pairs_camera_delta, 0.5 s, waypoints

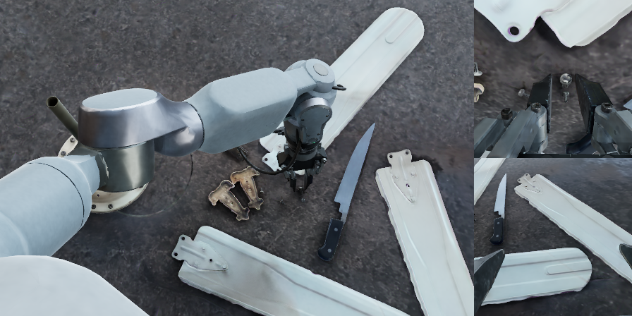R 256 309 914, 36 -46 81, 89 44 -14, 101. L 127 59 1216, 4 58 81, 99 -16 6, 21. Camera 1172, 0 -35 -94

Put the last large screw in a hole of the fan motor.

L: position x=+2 y=+0 z=+0 rotation rx=+0.2 ry=+0.2 rz=+0.2 grip=-21
